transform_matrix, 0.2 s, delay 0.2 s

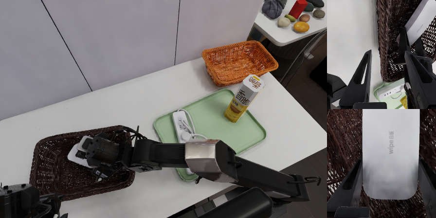R 316 205 64, 43 58 -69, 76 -65 -7, 60. L 195 279 175, 43 -7 -90, 88 -19 44, 42. Camera 80 68 666, 47 -20 -86, -39 -92 0
right matrix: 0.492 0.756 0.432 0.316 0.490 -0.651 0.580 0.205 0.719 -0.074 -0.691 0.064; gripper: 0.060
left matrix: 0.206 0.877 0.434 0.195 0.978 -0.195 -0.070 0.279 0.023 0.439 -0.898 0.175; gripper: 0.042

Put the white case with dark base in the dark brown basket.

right matrix: 0.492 0.760 0.424 0.317 0.498 -0.645 0.579 0.210 0.714 -0.074 -0.696 0.049; gripper: 0.041
left matrix: 0.199 0.878 0.436 0.194 0.980 -0.188 -0.070 0.281 0.020 0.441 -0.897 0.179
